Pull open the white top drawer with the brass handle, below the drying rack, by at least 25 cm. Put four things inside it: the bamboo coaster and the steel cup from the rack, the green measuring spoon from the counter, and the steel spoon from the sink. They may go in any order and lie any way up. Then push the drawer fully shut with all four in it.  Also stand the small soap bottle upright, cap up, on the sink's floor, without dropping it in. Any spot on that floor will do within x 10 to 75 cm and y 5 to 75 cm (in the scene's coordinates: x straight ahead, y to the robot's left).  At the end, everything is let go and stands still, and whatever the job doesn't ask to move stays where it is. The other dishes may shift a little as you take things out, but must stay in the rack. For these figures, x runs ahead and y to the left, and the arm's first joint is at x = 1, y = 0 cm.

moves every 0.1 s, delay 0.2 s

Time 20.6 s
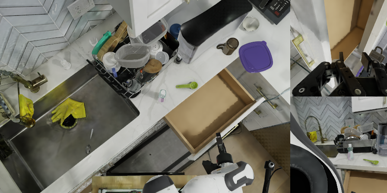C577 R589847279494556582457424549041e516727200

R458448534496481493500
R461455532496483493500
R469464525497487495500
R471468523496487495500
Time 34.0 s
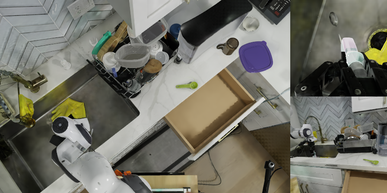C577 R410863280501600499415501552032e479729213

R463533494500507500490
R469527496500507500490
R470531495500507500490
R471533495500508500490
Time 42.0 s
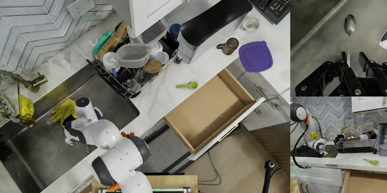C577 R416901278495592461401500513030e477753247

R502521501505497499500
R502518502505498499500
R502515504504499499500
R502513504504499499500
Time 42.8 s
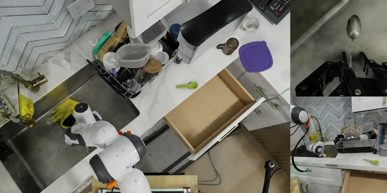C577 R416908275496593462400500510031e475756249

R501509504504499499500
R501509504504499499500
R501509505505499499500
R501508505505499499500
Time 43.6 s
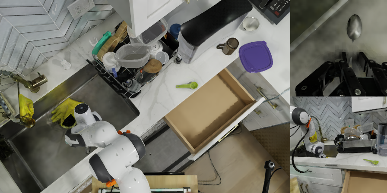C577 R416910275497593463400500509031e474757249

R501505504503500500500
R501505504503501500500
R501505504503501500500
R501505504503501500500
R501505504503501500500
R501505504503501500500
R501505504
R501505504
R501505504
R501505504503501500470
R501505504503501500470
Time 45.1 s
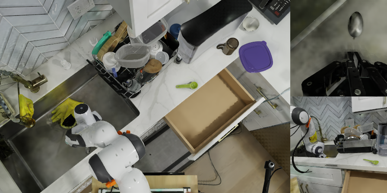C577 R416910276497593464400500509005e474757249

hold
hold
hold
hold
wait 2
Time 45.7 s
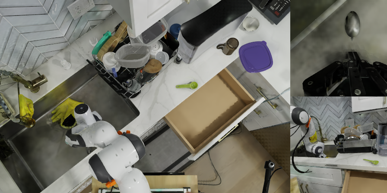C577 R416910276497593465400500509005e474757249

R501493502
R501486503
R501474505
R502463506
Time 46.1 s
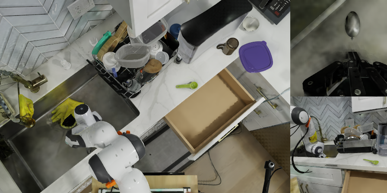C577 R416909276496594466400499509005e474756248

R503466503
R504472498
R504481494497501499496
R504487491496501499496
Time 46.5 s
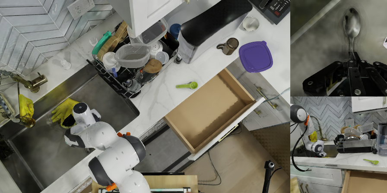C577 R416903280496595469400499508005e475753247

R503489491496501499496
R502490492496501499496
R501490494497501499496
R500491497
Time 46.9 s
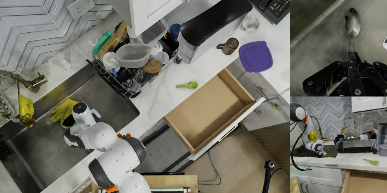C577 R416902279497595468400500508005e475752245

R500495498
R500498499
hold
hold
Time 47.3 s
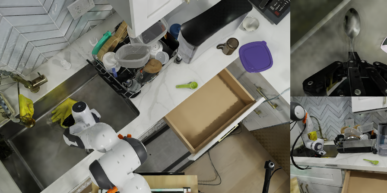C577 R417900278497594466400500508005e476750244

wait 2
R499501501
R499501501
R499501501
R499501501
R499501501
R500485504500503501496
R501469507501505501496
R505447510501508501496
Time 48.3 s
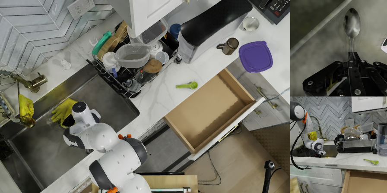C577 R416899278496594466401500510005e477748243

R510429510502510500496
R518419507502511500496
R524416504502512500496
R532418501502513500496
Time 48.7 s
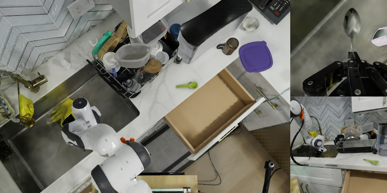C577 R417884282492594467402498519005e480742236

R538422500502514500496
R545428499501514500496
R550432498501514500496
R557439498500513500496
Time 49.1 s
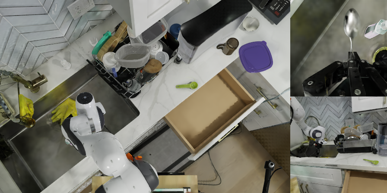C577 R427858285486594469406497534005e486730218

R562444498500513501496
R559456498500510501496
R554466498500508502496
R549474497500506503496
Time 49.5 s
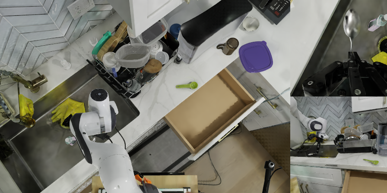C577 R445843285483594471412499548005e490725204

R534482497500503503496
R535486499500502503496
R537487500500502503496
R543487501500502503496
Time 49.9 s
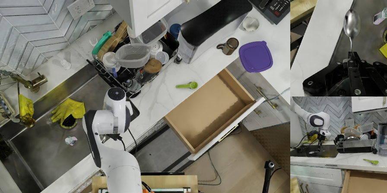C577 R456838285481594471415499553005e492724197

R536489501
R539491502500501502496
R541493502500501502496
R547495502500501501496
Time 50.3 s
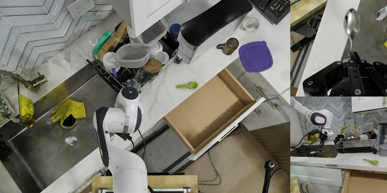C577 R466835285477593471418498558005e493723195

R540496502
R542498502500499501496
R544499503499499500496
R549501504499500500496
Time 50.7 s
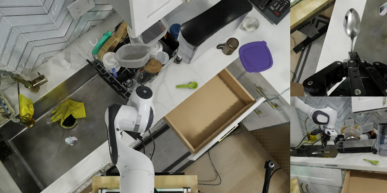C577 R478834286475592471421498561005e495723195

R541501505
R541503507499499501496
R543506509
R548508511498499501496
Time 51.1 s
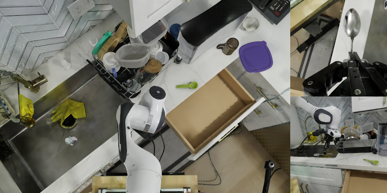C577 R490835285474592471423498564005e496723196

R541507511
R542508513
R544510514498498501496
R549512514498498500496
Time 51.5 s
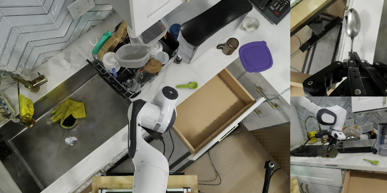C577 R502837286472592471425498566005e499724199

R542510513
R543512513498498501496
R544514514499498501496
R549516515499499500496
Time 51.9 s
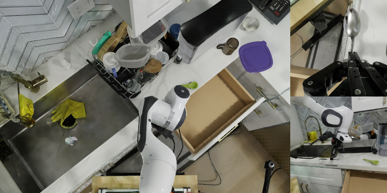C577 R513841288472591471427499568005e502725205

R542513514
R544516515499498500496
R545518516
R550521517499498500496
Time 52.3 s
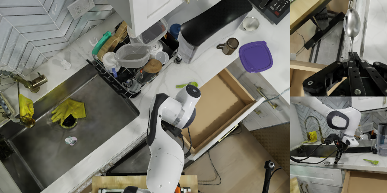C577 R524844289470591470428499570005e506727210

R543518516
R544520516499498499496
R546522517
R550524518500498499496
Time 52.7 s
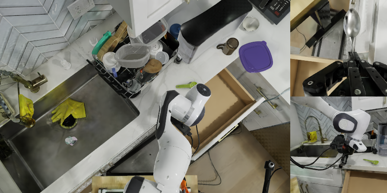C577 R533848291469590470430500571005e509729216

R543521516
R545524517500498499496
R546526518500498499496
R550529519500498498496
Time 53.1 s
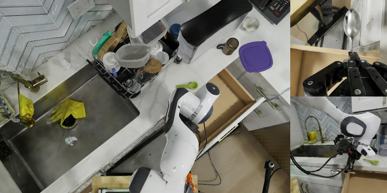C577 R545854294468590470431500573005e514733223

R543525517
R545527518501498498496
R546529519501498498496
R550531520501499498496
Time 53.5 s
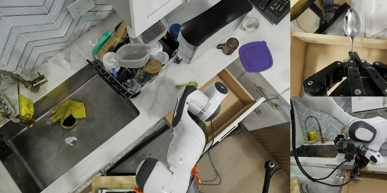C577 R555859296468590470433501574005e519738229

R543528517
R544530518501498498496
R544532519502499498496
R547534521
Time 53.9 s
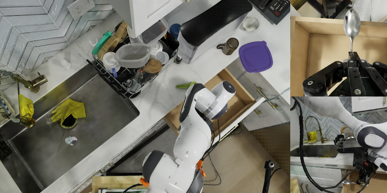C577 R564865298468590471434501575005e524743234

R540530519
R541532520502499499496
R541534521502500499496
R544537522503500498496
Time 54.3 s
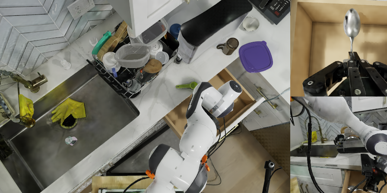C577 R573872301469591471436502577005e529750239

R538532519
R538534520503500499496
R539536521503501498496
R542539523504501498496
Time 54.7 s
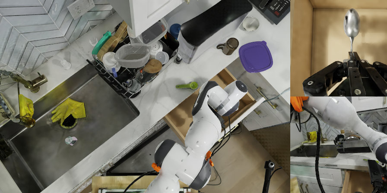C577 R583880305469591474439502579005e535759244

R536535519503500498496
R533536519503501498496
R529534518504501497496
R527532518504502497496
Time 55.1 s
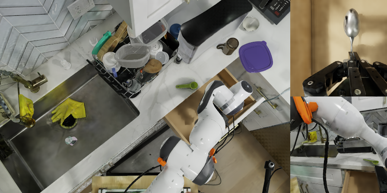C577 R591886308469592476441502581005e539767246

R524529516504502497496
R521525513503501497496
R516523510502501498496
R512522509
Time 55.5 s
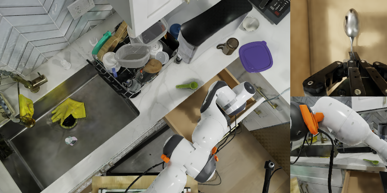C577 R596892311470593479444500583005e542773248

R509521508
R508521507
R507521506
R507521506
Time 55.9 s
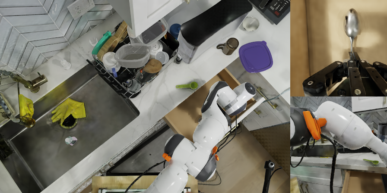C577 R597895312470593480444500583005e544776249

R507519506
R507516506
R506513506
R506511506
